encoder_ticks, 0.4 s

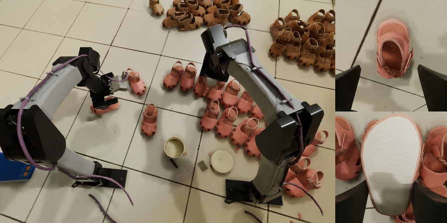R joints 27 122 113 -59 19 37, 442 -129 129, 47 -13 -87, -26 -97 1, 58. L joints 4 103 78 -62 8 74, 329 341 81, 7 -13 -99, -95 -32 -2, 86. Camera 58 3 722, 34 7 -94, 9 -100 -4
2350,3435,3333,1381,2266,2474,58,2088,3214,2940,1338,2137,2894,86

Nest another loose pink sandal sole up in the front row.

2345,3441,3280,1421,2234,2493,17,2081,3257,2897,1394,2137,2867,47
